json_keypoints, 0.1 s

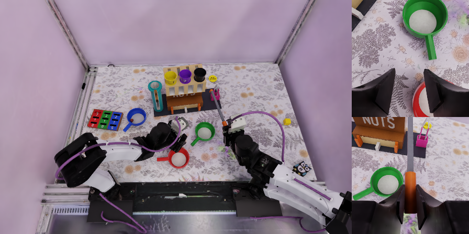R 234 -182 167, 95 22 -24, 25 -96 11, 18. L 230 11 74, 53 -67 -53, -77 -63 3, 48. Camera -180 15 967, 50 2 -86, 0 -100 -2
{"right": {"points": [120.5, -207.9, 195.1, 229.4, -163.6, 164.7, 238.8, -199.9, 168.9]}, "left": {"points": [166.5, 91.3, 137.1, 203.5, -10.2, 74.8, 255.9, 32.6, 73.0]}}

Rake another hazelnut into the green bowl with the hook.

{"right": {"points": [120.5, -207.9, 195.1, 231.6, -172.1, 165.7, 236.6, -191.4, 167.9]}, "left": {"points": [170.9, 63.2, 144.4, 213.3, -39.3, 87.3, 265.2, 5.4, 86.7]}}
